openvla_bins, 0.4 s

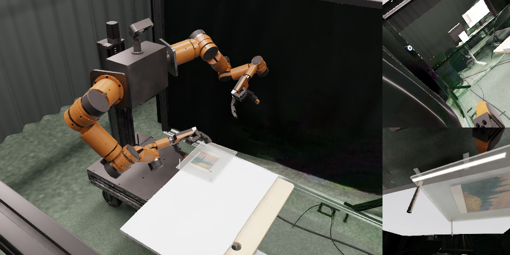R 19 154 2133, 41 90 10, -91 40 15, 131, tips -96 -51 165, -165 -191 134, -141 -214 131, -37 -90 43, -19 -109 35. L 406 -152 2296, 77 60 -21, -55 47 -69, 151, tips -94 46 167, -183 208 115, -159 232 111, -37 91 43, -19 109 35. Camera 1351, 0 -83 -56

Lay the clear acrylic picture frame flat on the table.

122 121 128 126 128 128 221 128 128 128 128 128 128 128 128 128 128 128 128 128 128 128 128 128 128 128 128 128 255 128 128 128 128 128 128 128 128 128 128 128 128 128 128 128
